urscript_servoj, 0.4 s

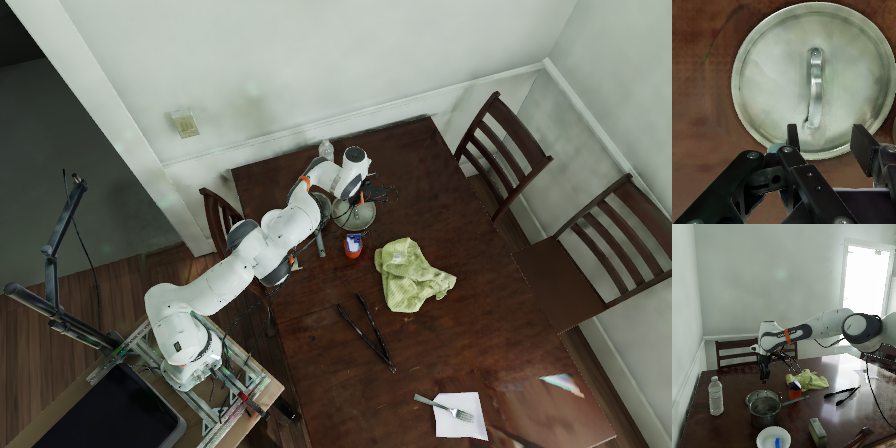R joints -20 64 31 -54 -27 118 -56, 805 -51 124, 9 3 -100, -88 47 -6, 45. Camera 60 -588 1692, 34 29 -89, 64 -76 0
servoj([-0.3573, 1.1128, 0.5433, -0.9446, -0.4673, 2.0601, -0.9702])
rq_move(127)

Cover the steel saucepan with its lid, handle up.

servoj([-0.3850, 1.1518, 0.5126, -1.0810, -0.4801, 2.3202, -0.9436])
rq_move(126)
